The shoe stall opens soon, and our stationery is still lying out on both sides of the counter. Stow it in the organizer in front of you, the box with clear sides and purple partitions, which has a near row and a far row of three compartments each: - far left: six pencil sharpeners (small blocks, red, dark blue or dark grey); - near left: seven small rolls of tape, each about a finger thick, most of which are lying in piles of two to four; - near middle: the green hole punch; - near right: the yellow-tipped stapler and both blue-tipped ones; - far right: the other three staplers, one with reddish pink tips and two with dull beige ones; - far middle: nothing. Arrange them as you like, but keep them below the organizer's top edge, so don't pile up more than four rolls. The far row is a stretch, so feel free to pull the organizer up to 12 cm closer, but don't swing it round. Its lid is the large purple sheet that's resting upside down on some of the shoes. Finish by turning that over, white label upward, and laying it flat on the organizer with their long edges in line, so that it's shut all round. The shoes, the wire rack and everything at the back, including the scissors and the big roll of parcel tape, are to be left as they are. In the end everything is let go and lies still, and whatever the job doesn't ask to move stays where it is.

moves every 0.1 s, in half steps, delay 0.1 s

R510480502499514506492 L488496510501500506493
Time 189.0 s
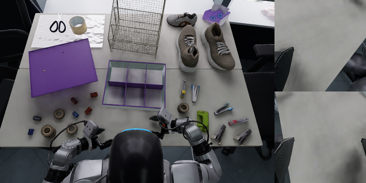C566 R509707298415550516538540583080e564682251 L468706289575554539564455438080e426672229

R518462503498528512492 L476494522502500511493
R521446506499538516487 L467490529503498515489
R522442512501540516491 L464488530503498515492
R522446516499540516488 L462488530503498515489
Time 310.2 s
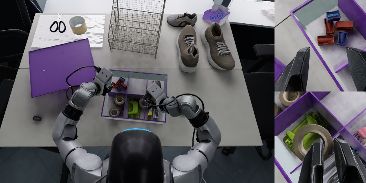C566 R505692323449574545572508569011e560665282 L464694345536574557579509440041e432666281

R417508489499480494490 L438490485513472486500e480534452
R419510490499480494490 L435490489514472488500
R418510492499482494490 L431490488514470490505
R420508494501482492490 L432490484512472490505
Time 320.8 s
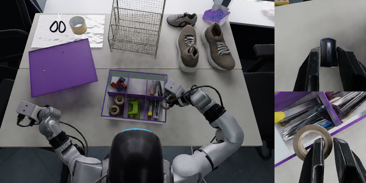C566 R529694323457587525559506580011e569647277 L382697310423560522526499596018e436684265

R419490496503496507490
R417490498503494507490
R418490496503494505490
R421490496
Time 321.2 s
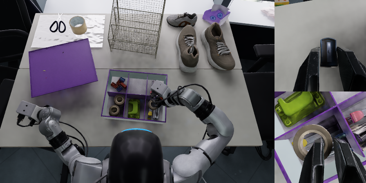C566 R516694323454585525557507582011e564650283 L382697310423560522526499596018e436684265

R419492496502496500490
R423494497
R423496497502496500490
R421498496
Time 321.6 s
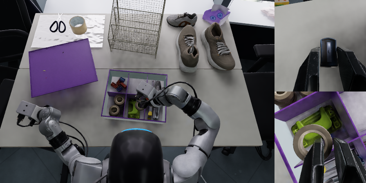C566 R502693322452584524555507583011e556653289 L382697310423560522526499596018e436684265

R421498496502496500490
R421500496502496498490
R421502496503496496490
R426500495502496498490
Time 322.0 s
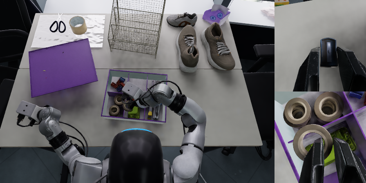C566 R488693321452584524553506585011e545654294 L382697310423560522526499596018e436684265

R431500498502496498490
R431502498
R451518500501500492490
R477534502500504486490
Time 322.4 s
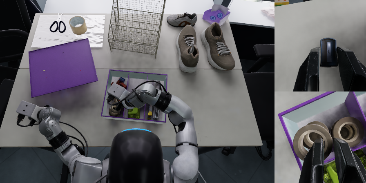C566 R475693320451584523551506586011e535654296 L382697310423560522526499596018e436684265

R495536503499504484490 L528498513502512500490
R494530499500502488490 L556496526502524500490
R496522499500502490490 L565496532500528498490
R494512499501500494514 L573498535498532498490
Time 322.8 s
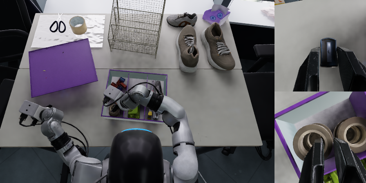C566 R474699320459588522554504584011e529655296 L388696312425559530535498594018e438686264

R496506499503498496506 L577500536498534498490
R496500499 L571500533500530498490
R494500497 L573500533500532498490
R494500497 L577500534500532498490
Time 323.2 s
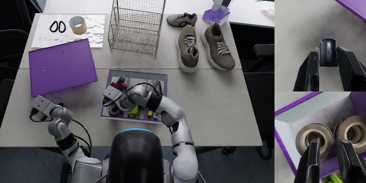C566 R474700320460589522554503584017e528655296 L398696317431560540549497587018e441688264

R494500499 L574500531498532498490
R498470500505496505500 L575502534498532498490
R502438502506494513500 L581500537500534498490e530506513
R502428498505492517500 L575500534500532498490e528506513
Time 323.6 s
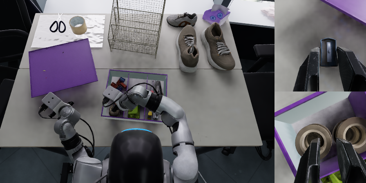C566 R474697321458587524553502585017e531654296 L411695322440560553564496576018e445689265

R523438496503496519514e543500497 L571498533500530500490
R544446492500500522514e562512493 L567498532498530500490
R556448492500502524508 L575500536498532498490
R558450492500502524517 L577500538498532498490
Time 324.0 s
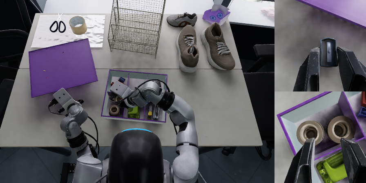C566 R482687322449582527554507584029e540654295 L422694328450560562576496565018e448689267

R559454488500502524517 L581502539498532498490
R563458489498504524510 L583502539497534495490
R537470488499500516500 L558506526497524495490
R538470490499500518516 L558506526495524495490
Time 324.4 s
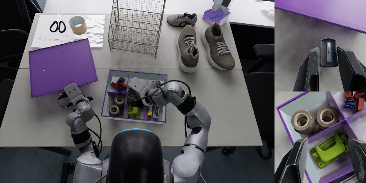C566 R494681321441575529557513581045e554655290 L432694334460560569585496552018e450688270

R550468491499502520516e560490462 L567506532493528495490e502488521
R572464496500508522510e572488448 L580504540491532494490e503484529
R539470497501502516500 L558506526493522495490
R537472496501502518517 L558504528495522495490
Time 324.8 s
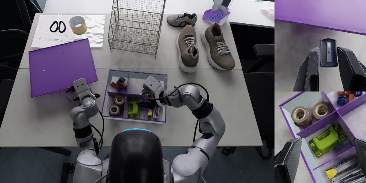C566 R503677320435570530557520579061e562653284 L440694338470563572591496541018e450686274

R553468499500504520516 L563502533495526495490
R573464501500508522509 L576500542493530495490
R544470502503504517500 L552504527492520497490
R546470502503504517500 L550506525492520499490e496480522
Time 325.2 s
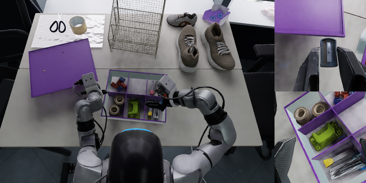C566 R513673320428562532558527577077e570653275 L451693345483566573596494528018e451683279

R557468500503506519500 L560504531492526497490e495474528
R577466501502510521500 L576500542493532495490
R548472502503506517500 L558502526495522493490
R550470505503506517500 L550504527494518497490
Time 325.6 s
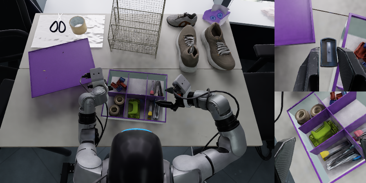C566 R522670319424555534557533575077e574651268 L459693349492569572599494516018e451679283

R560468503502506521500 L557500532494522497490
R582468504500510522500 L568498540492528497490
R552474503503506517500 L544502526494518499490
R554472503503508515500 L537504521494514499490
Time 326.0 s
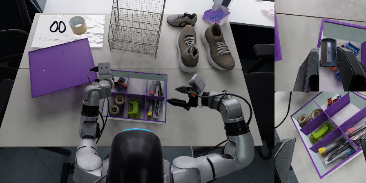C566 R532666319419547536556540573077e576649262 L467693355503571570600492503018e452674288

R563472499501508518500 L543500524496516497490
R583468502500510520500 L550494529496520497490
R557476502502508514500 L533498520498512500490
R559480502502508514500 L516512511494506499490
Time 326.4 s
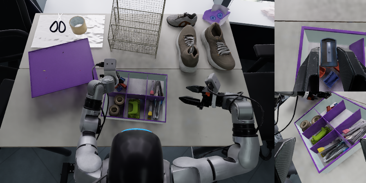C566 R544661320416536541554546570077e577647260 L474694359511573567599491494018e453669291

R567480498499508518500 L507522505492504499490
R586474499499512520500 L507528505490506500490
R561484499498508512500 L505516507494504501490
R533496498497506506500 L505520507494504501490
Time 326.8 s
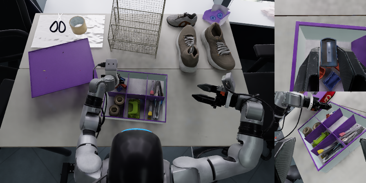C566 R554656320414527544551552568077e577646260 L474700359512577562599491493018e454667293

R513504498 L505528507490504500490
R507504497 L503536507488504500490
R504502499 L501538506488504500490
L503524505492504501514
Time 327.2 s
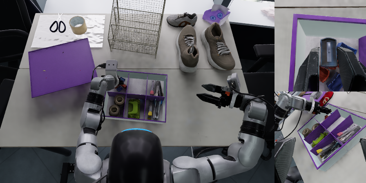C566 R555657319414527544552553568077e577646261 L473706359513582556599490492018e455665294

L505506505498504502509
L510496504500504500506
L503494505
L503494505
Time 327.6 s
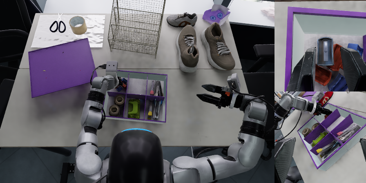C566 R555657319415527544552553567077e577646261 L474708359515583554599488491026e456663295

L503492505
L503492505
L504494503
L506466501510498500500
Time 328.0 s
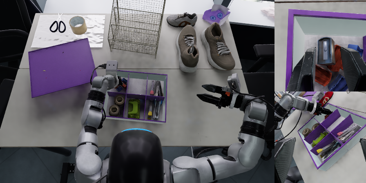C566 R556657319415527544552553567077e577646260 L474707360514583554599489491026e456663295

L507438497518496499500
L511434496519496497500
L512426490521496496500
L507422483523494498500
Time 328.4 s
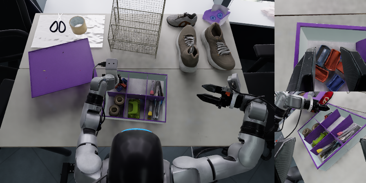C566 R556657319415527544552553567077e577646260 L473698360508576564600494494026e455667293

L509432481519496497500
L506448479524492502500
Re501488496 L499468473529486507500
Re501488496 L496472467535482510500
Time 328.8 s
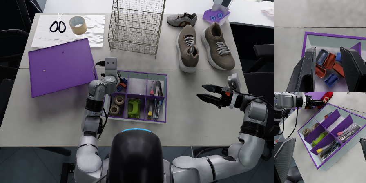C566 R556657319415527545552553567077e577645260 L473689356502567574600498499026e455673289

L489466468541480511500
L487468467542480514500
L488470465542480514500
L492468464540480513500
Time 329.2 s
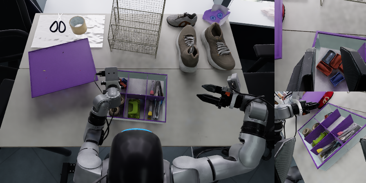C566 R555657319415527544552553567077e577644260 L470686351489550586599504511026e455681282

L490470462540480515500
L490474464540480515505
L488478465540480515505
L483482469540478515505
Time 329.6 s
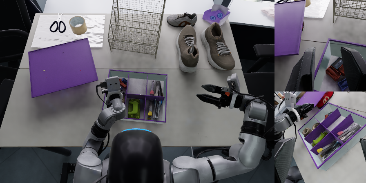C566 R555657319414527544551553567077e577644260 L468681345472524593596510527030e454687274

L481484470540478515500
L478488474540478515500
L476494473538478515500
L476498477533482500500
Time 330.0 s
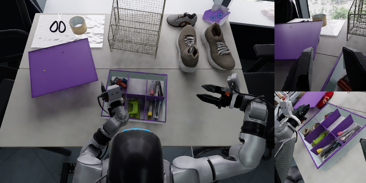C566 R555657319414527544552553567077e577644260 L464678340458499591590510542032e452689269

L477502480527488486500
L476506484521494471500
L476510486521496463500e514514468
L471512489520496457500e516514468
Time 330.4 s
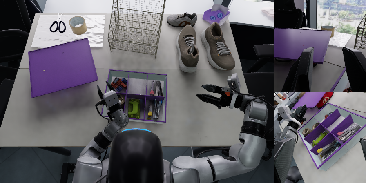C566 R555657319415527544552553567077e577644260 L460678338452491587588492547032e452691265

L469512492520498457500
L467512494520498457500
L468520496516500454500
L470522497515500458500
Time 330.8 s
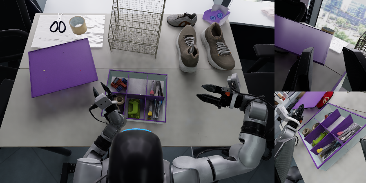C566 R555657319415527544552553567077e577644260 L454679337448492585581464546032e454692261

L474522497512500464500
L478522498509498469500
Re498490498 L486518498505500481500
Re498490498 L488518498503500484500
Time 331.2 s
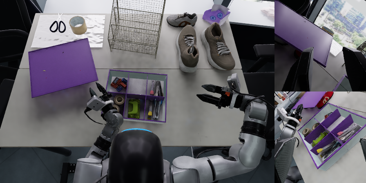C566 R555657319415527544552553567077e577644260 L451681337447495585573447543032e454693260

L488518498503500482500
R500504500 L486520498506500479500
L486520498506500479500
L488520498503500482500
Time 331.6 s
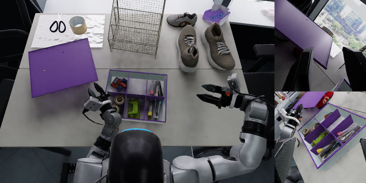C566 R555657319415527544552553567077e577643260 L448682337446496584567437540032e455693260

L494516497500500490500
L499514496
L501512496
L501512496
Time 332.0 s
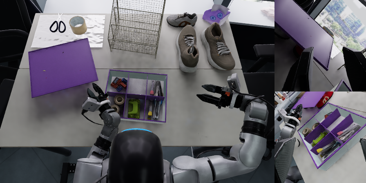C566 R555657319415527544552553567077e577643260 L448683338446497584564434540032e455693259

L501512496
L502508498
L502504498
hold
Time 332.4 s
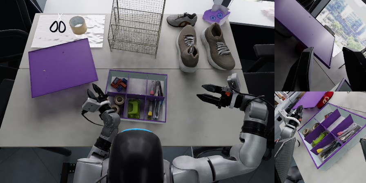C566 R555657319415527544552553567077e577643260 L448684337446499584564434540032e456693259

hold
L489506502507500485500
L477512502513500470500
L465518502517498458500
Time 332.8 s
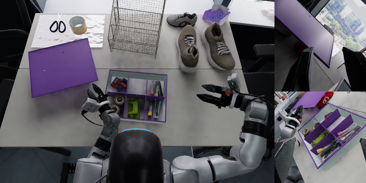C566 R555657319415527544552553567077e577643260 L447684337446500584561430538032e456693259

L463520504520496457500
L463520504520496457500
L463520504520496457500
L465516504519498459500
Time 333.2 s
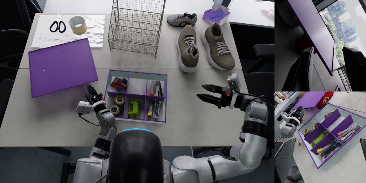C566 R555657319415527544552553567077e577643260 L441688338446504584537411529032e457694258

L465520502518498456500
L475512502511498471500
L480508500513498474500
L479508502512498476500
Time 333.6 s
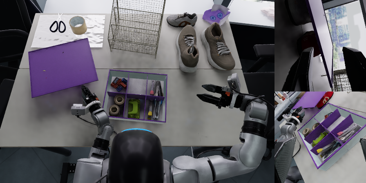C566 R555657319415527544552553567077e577643260 L436691339446509584518404522032e457694258

L479508502513498474500
L486506502509498483500
L489502502509500485500
L487504502509500485500
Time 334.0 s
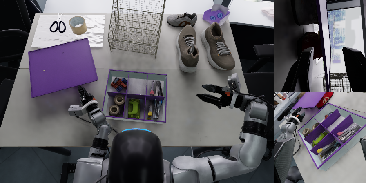C566 R555657319415527544552553567077e577643260 L434692339446510584506401516032e457694258

L486504502509500481500
L486506502509500481500
L489504502507500485500
L494502501503500492500
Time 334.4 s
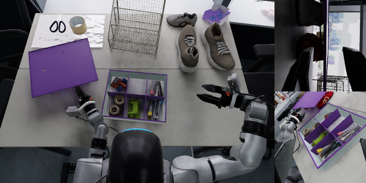C566 R555657319415527544552553567077e577643260 L431694339446512584495401511032e457694258

L498498502
L502496502
L502496502
L502496502
L502496502
L502496502
L502496502
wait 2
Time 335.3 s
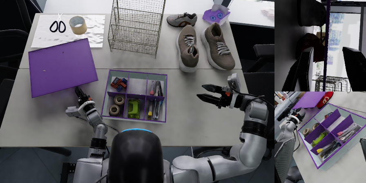C566 R555657319415527544552553567077e577643260 L431694339447512584493401510032e457694258

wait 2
L489504514
L479508529500500498500
L471514540
L469518539
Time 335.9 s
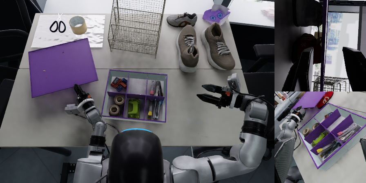C566 R555657319415527544552553567077e577643260 L429693343447511584493401509032e456693261

L469514539
L469512539
L477510524496498497468
L488512508496498497468
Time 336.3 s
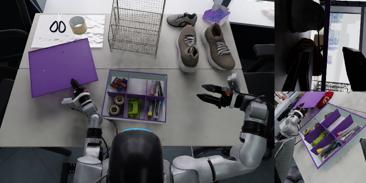C566 R555657319415527544552553567077e577643260 L424694350447512584492401510019e454691267

L494506499498498498482
L496504499
L496506499
L496506499
L498482498509500506497
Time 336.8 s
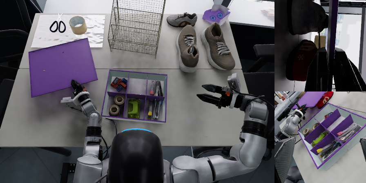C566 R555657319415527544552553567077e577643260 L424695351447512584492401509004e454690268

L498460498518500513497
L497442473518500513497
L500426453516500511497e501516460
L503436462513500508497e504512468
